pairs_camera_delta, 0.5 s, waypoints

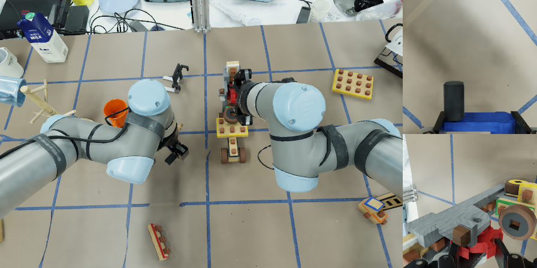R 89 -104 706, -23 -20 95, 6 97 22, 43. L -91 40 778, 3 36 93, -76 -60 26, 72. Camera 802, -5 -42 -91

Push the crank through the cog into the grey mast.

R: grip=-40 | L: position x=+60 y=-117 z=-45 rotation rx=+7.1 ry=+16.6 rz=+42.0 grip=-40
